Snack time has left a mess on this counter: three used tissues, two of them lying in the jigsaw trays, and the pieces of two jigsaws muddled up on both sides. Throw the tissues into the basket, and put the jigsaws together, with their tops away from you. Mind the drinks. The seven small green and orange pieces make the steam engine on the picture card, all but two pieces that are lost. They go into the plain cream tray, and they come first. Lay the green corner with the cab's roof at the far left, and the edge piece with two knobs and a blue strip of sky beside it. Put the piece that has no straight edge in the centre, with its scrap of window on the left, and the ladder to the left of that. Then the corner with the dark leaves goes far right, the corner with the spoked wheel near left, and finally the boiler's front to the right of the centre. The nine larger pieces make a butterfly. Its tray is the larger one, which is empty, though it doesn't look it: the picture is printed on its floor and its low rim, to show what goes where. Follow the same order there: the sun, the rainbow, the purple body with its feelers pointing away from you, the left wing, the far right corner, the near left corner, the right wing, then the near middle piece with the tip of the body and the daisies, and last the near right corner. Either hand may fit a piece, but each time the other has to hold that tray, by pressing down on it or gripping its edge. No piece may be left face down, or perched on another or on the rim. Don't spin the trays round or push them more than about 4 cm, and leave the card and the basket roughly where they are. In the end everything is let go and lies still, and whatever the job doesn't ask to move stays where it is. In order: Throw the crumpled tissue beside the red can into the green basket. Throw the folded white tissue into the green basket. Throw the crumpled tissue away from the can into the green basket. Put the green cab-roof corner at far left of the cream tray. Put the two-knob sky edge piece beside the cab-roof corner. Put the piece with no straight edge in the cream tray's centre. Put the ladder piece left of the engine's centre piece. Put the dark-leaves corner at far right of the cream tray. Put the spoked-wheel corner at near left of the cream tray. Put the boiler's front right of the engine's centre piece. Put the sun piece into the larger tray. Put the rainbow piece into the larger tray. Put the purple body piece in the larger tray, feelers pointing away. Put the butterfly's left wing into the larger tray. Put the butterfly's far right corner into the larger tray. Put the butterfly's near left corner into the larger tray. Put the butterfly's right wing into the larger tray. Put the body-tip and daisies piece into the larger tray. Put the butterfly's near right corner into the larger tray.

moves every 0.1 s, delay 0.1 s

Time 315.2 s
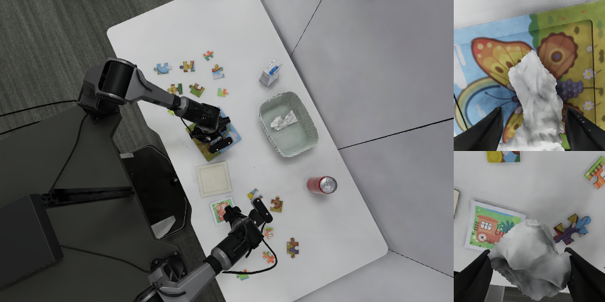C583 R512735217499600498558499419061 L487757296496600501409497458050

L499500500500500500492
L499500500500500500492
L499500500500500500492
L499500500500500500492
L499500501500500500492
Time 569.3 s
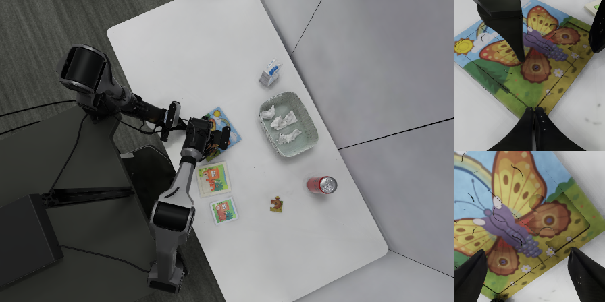C583 R483753286500600501494501400072 L466758299569570479472499404000

R537494467498463499500 L498502500
R541496461497457500500 L498502500
R543496460498454500500 L498502500
R544496461499452500500 L498502501
R544496462500452500500 L498502500
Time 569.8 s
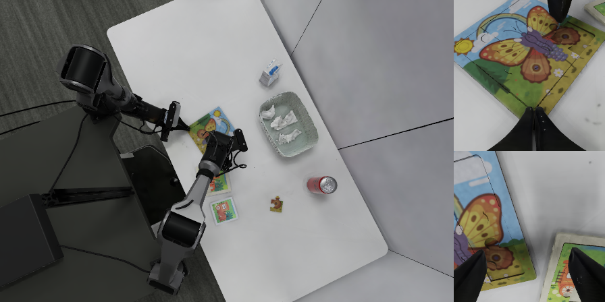C583 R498753271498600496546498411072 L466758299569570479472499404000

R544496462501453500500 L498502500
R544496462502453500500 L498502500
R544496462502453500500 L498502500
R544496462503453500500 L498502500
R545496462503453499500 L498502500
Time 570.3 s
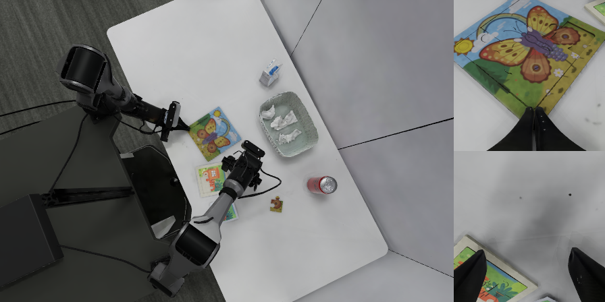C583 R518753254495600495593503463072 L466758299569570479472499404000

R545496462503453498500 L498502501
R545497462503453498500 L498502500
R544496462503453497500 L498502500
R545496463504453497500 L498502500
R543496467504456496500 L498502500
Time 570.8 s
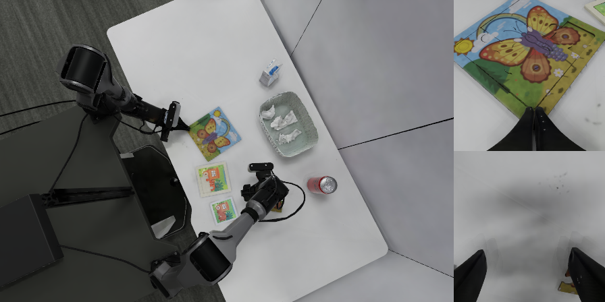C583 R536752238496600497596505527072 L466758299569570479472499404000

R540496470503460495500 L498502500
R529501479502470496500 L498502500
R521505486501479497500 L498502500
R512507493501489498500 L498502500
R507507497501495498500 L498502500
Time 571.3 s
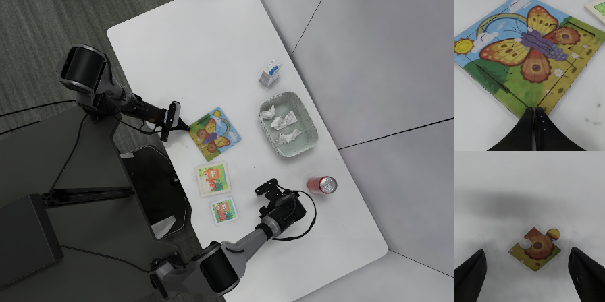C583 R544753231498600499582502558072 L466758299569570479472499404000

R505505499501498498500 L498502501
R504503499 L498502500
R502503499 L498502500
R502503498 L498502500
R502502498 L498502500
R502502498 L498502500
R501502498 L498502500
